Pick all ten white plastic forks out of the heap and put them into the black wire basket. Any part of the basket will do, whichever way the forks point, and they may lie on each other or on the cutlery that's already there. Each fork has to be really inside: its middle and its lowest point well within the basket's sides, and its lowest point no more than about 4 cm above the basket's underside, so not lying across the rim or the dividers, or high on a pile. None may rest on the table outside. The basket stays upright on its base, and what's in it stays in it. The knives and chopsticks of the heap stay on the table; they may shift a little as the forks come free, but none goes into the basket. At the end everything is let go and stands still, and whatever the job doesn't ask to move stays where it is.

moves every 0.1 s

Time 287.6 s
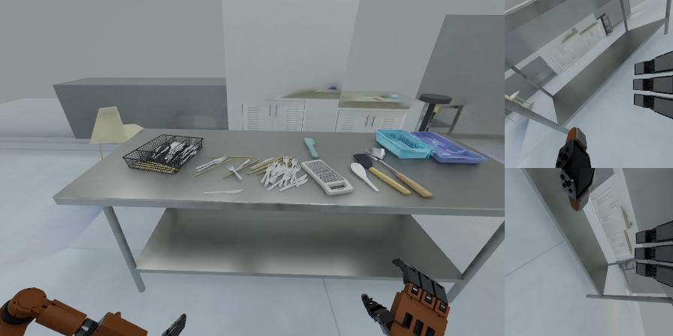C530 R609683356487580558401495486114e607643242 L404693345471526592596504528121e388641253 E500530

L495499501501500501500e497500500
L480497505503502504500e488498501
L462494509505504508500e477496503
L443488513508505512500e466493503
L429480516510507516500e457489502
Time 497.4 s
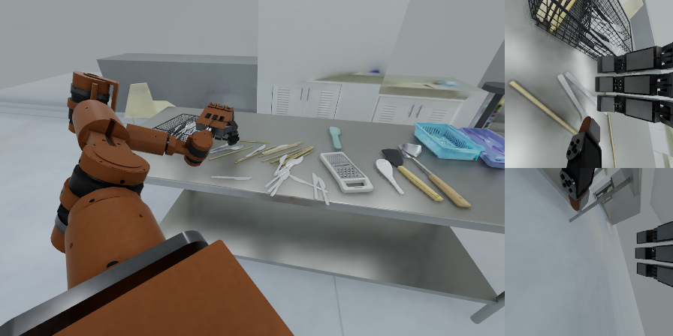C535 R659689219539581545429495570114e566648152 L470622473500600509443493582024e391560381 E553535

L500506500500505501500
L500508500500506500500
L499508499500506500500
L499507499500506501500
L500506500500505501500
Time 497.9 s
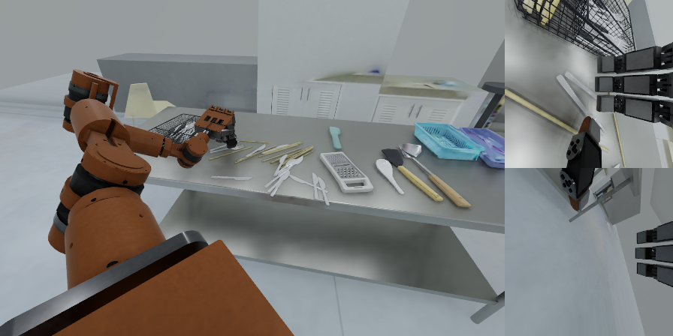C535 R659689219539581545429495570114e566648152 L471625472500600509452493587024e390559380 E553535

L500505500
L500505500
L500505500
L500505500
L500504500
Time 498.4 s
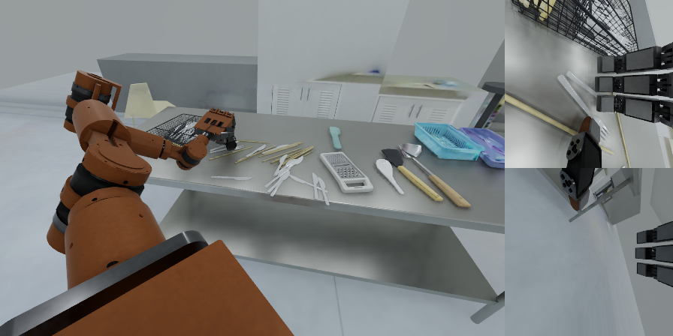C535 R659689219539581545429495570114e566648152 L470628472500600508453493588024e390560381 E553535

L500503500
L500503500
L500503500
L500503500
L500503500
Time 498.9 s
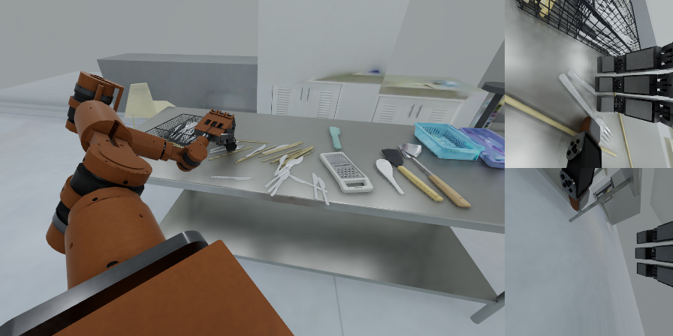C535 R659689219539581545429495570114e566648152 L470629473500600509453492588024e391560381 E553535

L500503500
L501502500
L500502500500500500495
L500503500500500500495
hold
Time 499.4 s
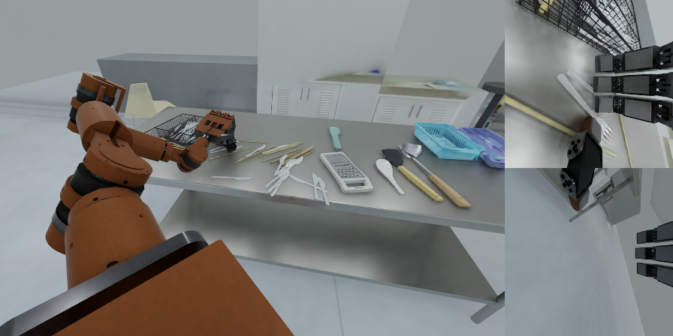C535 R659689219539581545429495570114e566648152 L470630473501600509453492588019e392561381 E553535

L500501500500500500494
L500501500500500500495
hold
hold
hold
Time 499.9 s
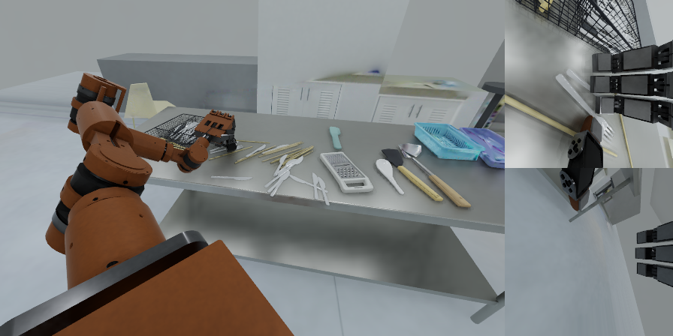C535 R659689219539581545429495570114e566648152 L471630473501600509453492588013e392561382 E553535

L500499500
hold
L500499500
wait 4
L500499500
L500498499
L500498500
L500498500
L500497500
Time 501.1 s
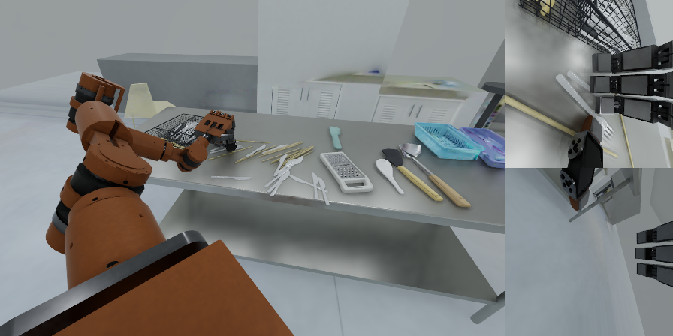C535 R659689219539581545429495570114e566648152 L470630472500600508453493588013e391560381 E553535

L500497500
L500498500
L501498500
L500497500
L500496500
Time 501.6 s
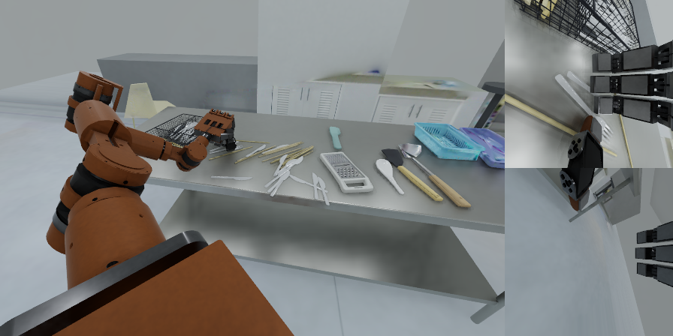C535 R659689219539581545429495570114e566648152 L470629472500600508453493588013e391560381 E553535

L500495500
L500493500
L500490500
L500487500
L500485501
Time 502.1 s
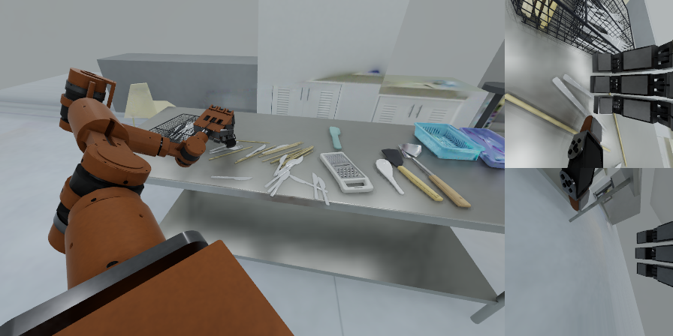C535 R659689219539581545429495570114e566648152 L470624472499600508453492588013e389558379 E553535

L500485501
L500486500
L500488500
L500494500
hold
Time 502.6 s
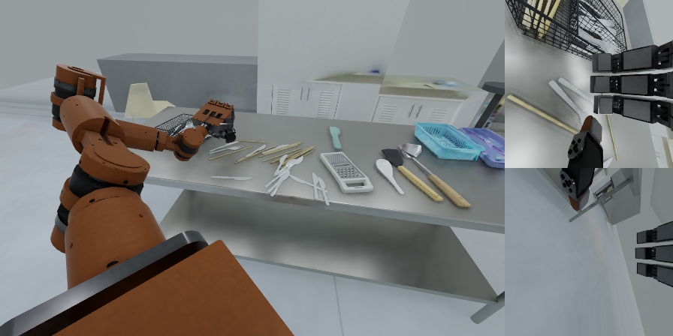C535 R659689219539581545429495570114e566648152 L470619472500600508453492588013e387556377 E553535

hold
hold
L500505499499500499513
L498511499498499499513
L497512499498499499500
L498511498
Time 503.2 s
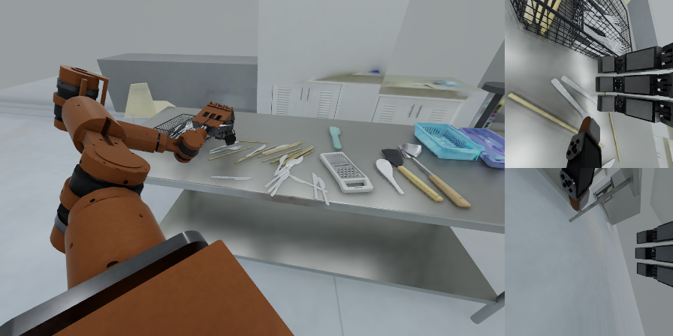C535 R659689219539581545429495570114e566648152 L470622472501600506453495588025e387557378 E553535

L498509499498500499500
L498508499
L498508499499499500500
L498508499
L499506500499500499500
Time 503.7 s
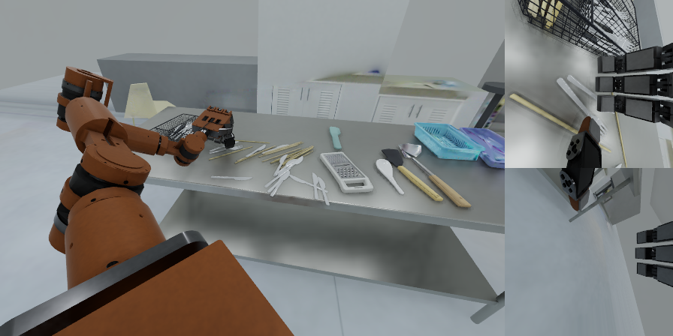C535 R659689219539581545429495570114e566648152 L469626471503600504452498588025e388557379 E553535

L499506500
L500505500
L501505500
L500504500
L500504500
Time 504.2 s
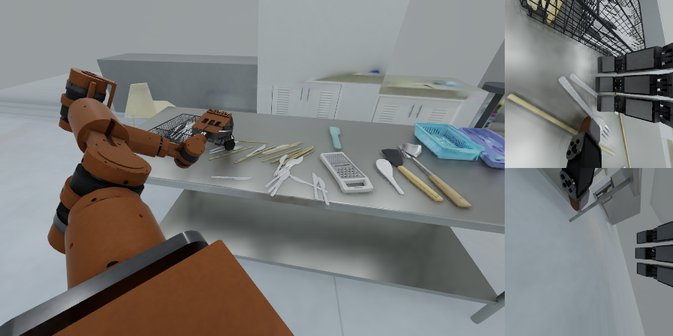C535 R659689219539581545429495570114e566648152 L469628471503600503452499588025e389558379 E553535

L500504500
L500503500
hold
L500502500
L500502500
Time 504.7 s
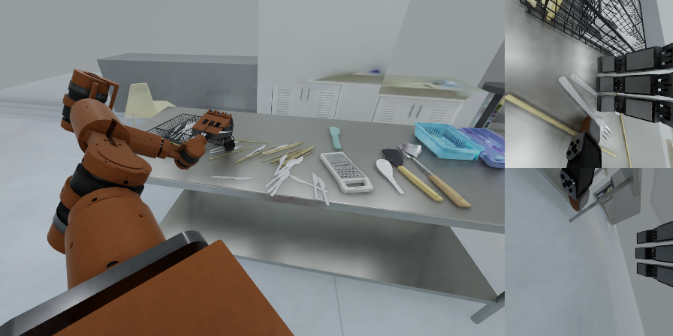C535 R659689219539581545429495570114e566648152 L469629472503600504452498588025e390559380 E553535

L500503500
L500503500
L500503499
L500503500500500500494
L500503500500500500494
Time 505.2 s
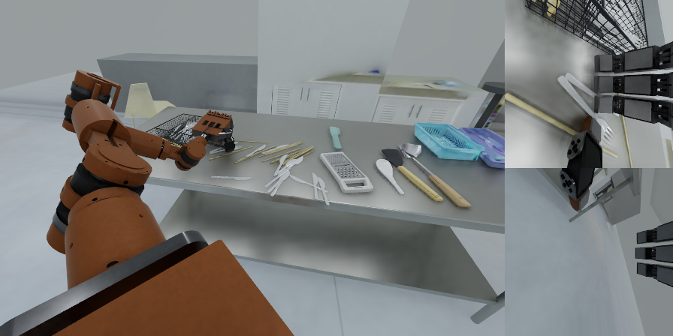C535 R659689219539581545429495570114e566648152 L469630472504600504452499588018e390559380 E553535

hold
L499501500500500500495
L499502500
hold
hold
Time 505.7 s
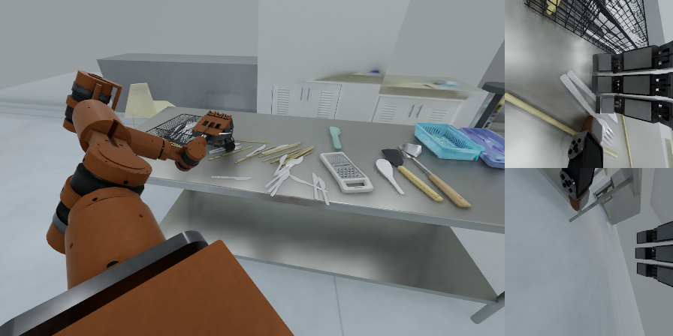C535 R659689219539581545429495570114e566648152 L469631472504600504452499588014e390559380 E553535

L500500500
L499499500
L499499500
L500499500
hold
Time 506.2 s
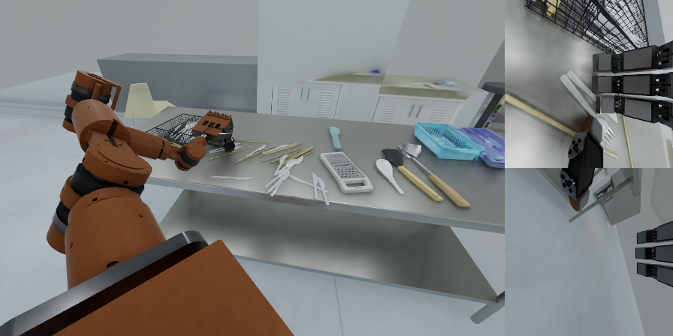C535 R659689219539581545429495570114e566648152 L469631472504600504452499588014e390559380 E553535

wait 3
L500501500
L501503500
L501502500
hold
L500500500
L500499500
L500498500
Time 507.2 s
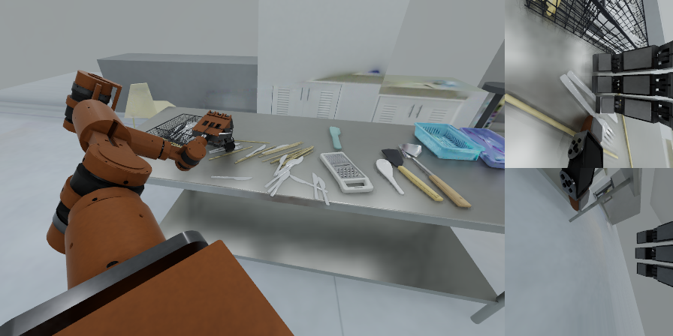C535 R659689219539581545429495570114e566648152 L469631472504600504452499588014e390559380 E553535

L499498500
L500498500
L500497500
L500497500
L500498500
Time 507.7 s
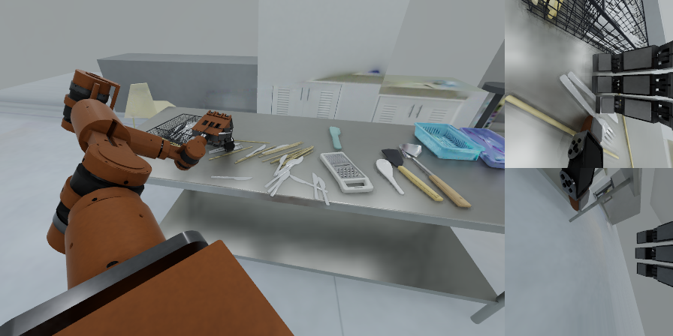C535 R659689219539581545429495570114e566648152 L468630471503600503452499588014e390559380 E553535

L500498500
L500497500
L500497500
L500497500
L500494500
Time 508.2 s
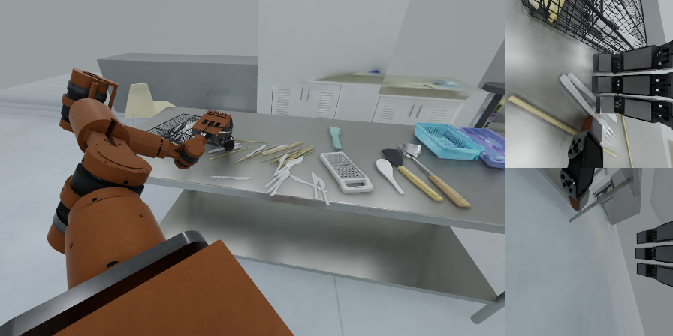C535 R659689219539581545429495570114e566648152 L468629471503600503452499588014e389558379 E553535

L500493500
L500490500
L500487500
L500485501
L500485501
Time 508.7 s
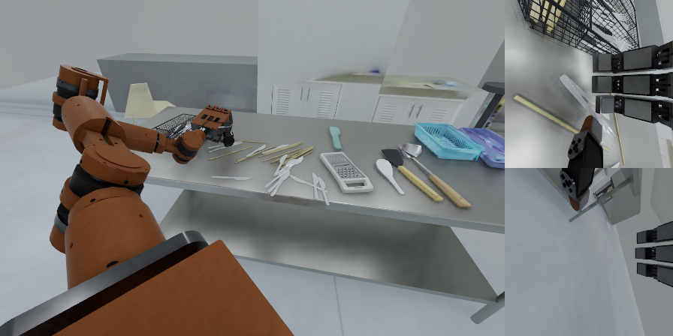C535 R659689218539581545429495570114e566648152 L468623471503600503452499588014e387556377 E553535

L500485500
L500488500
L501494500
hold
hold
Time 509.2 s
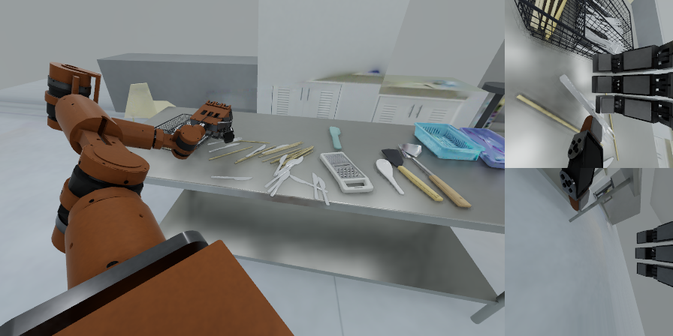C535 R659689218539581545429495570114e566648152 L468619471503600503452499588014e385555376 E553535

hold
L498498504501499501500e501501501
L494494514502496503500e503503503
L489488527504493504500e506505506
L483483538505491505500e508507508
L476479545506488506500e510509509
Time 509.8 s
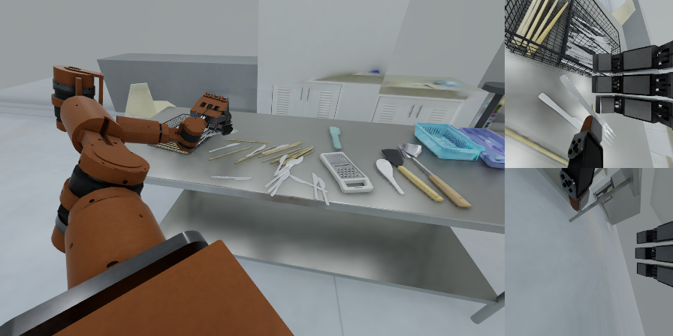C535 R659689219539581545429495570114e566648152 L462613485494599510442489581014e388557379 E553535

L471475548505485507500e513511511
L467474547504484507500e515511512
L461475546502483506500e517512512
L459479540500482506500e519512513
L456484533498481505500e520513513
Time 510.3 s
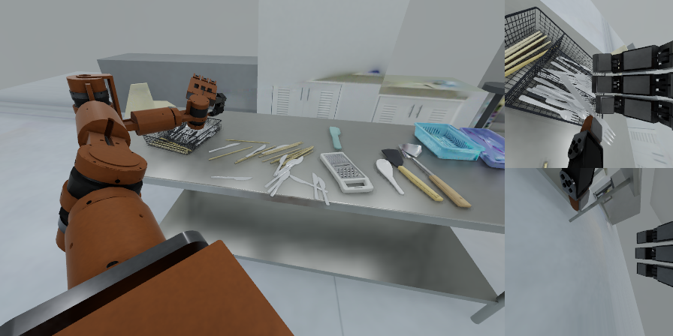C535 R659689218539581545429495570114e566648152 L441600509476597509422475558014e397563385 E553535

L457492526495482503500e520513512
L461498518493483502500e520512511
L464506511491485502500e519510509
L469509506490487500500e517509508
L474512502490490500500e515507506
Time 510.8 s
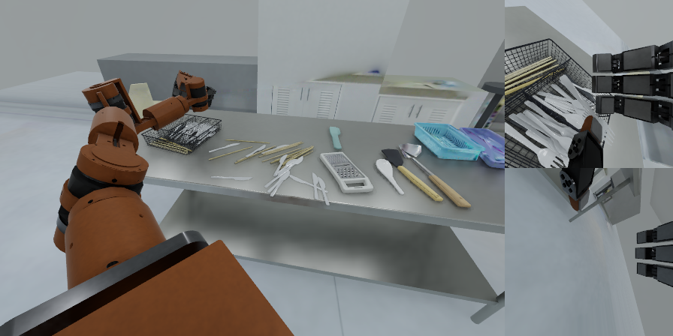C535 R659689218539581545429495570114e566648152 L421601516471595487410478537014e407569390 E553535

L481513499492493500500e512506505
L488511498494495499500e509504503
L493508498496497499500e506502502
L498502500e503501501
L500500500
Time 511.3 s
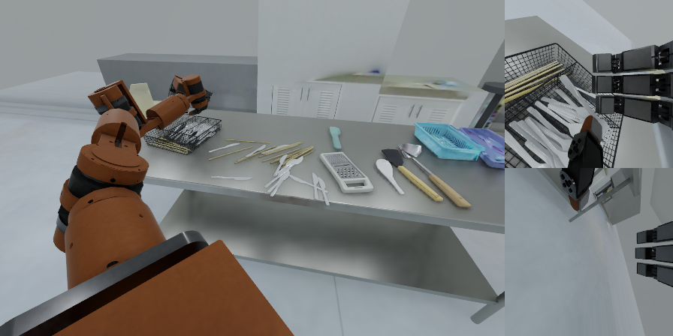C535 R659689218539581545429495570114e566648152 L416605515473594477408481533014e410571392 E553535

hold
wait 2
L500506500
L500512500
L500514500
L500514500
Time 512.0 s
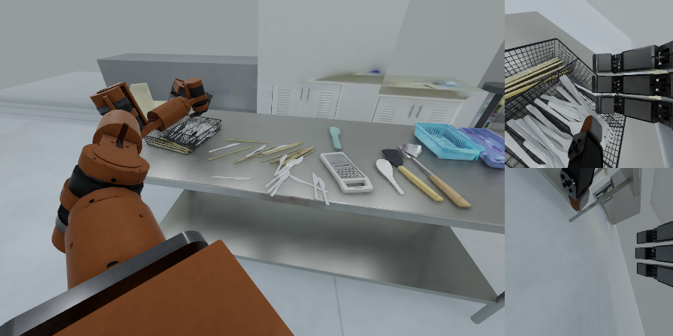C535 R659689218539581545429495570114e566648152 L417608516474594478407482533014e411571392 E553535

L500513500
L500512500
L500511500
L500509500
L500504500500499500513
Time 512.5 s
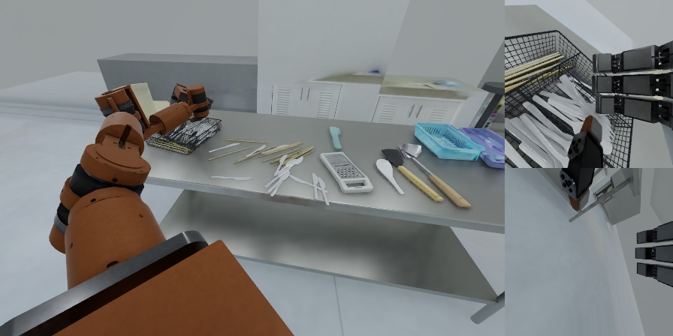C535 R659689218539581545429495570114e566648152 L417614516474594478407482533019e412573392 E553535

L500501500500499500513
hold
hold
hold
hold
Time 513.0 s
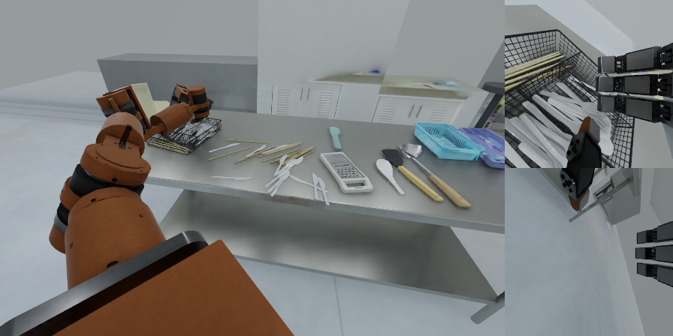C535 R659689218539581545429495570114e566648152 L417615516473594477407482533026e412574392 E553535

L500494500
L500488500
L500487500
L500486500
L500486500
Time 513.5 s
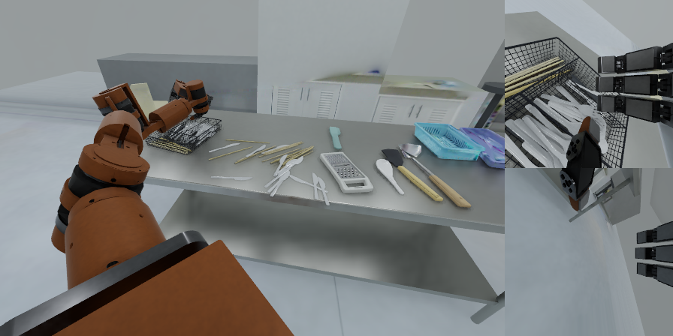C535 R659689218539581545429495570114e566648152 L416609516473593477407481533026e412572392 E553535

L500489501
L500495501
hold
hold
hold
L513503498500501502500e504503501
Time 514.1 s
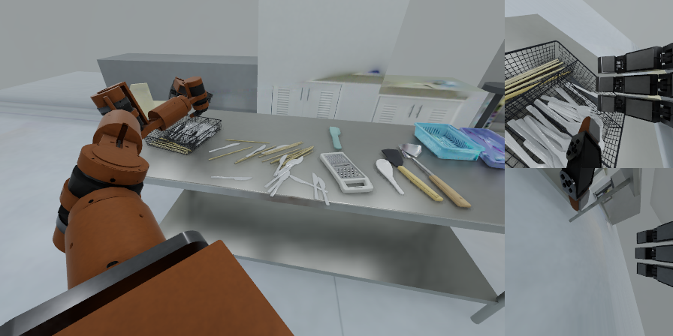C535 R659689219539581545429495570114e566648152 L417607515473594477407481532026e413573392 E553535

L546507492500504505500e517512504
L585510483502507509500e533522506
L614508470504509510500e547529506
L627499456507510508500e555533502
L629493443509510504500e558533497
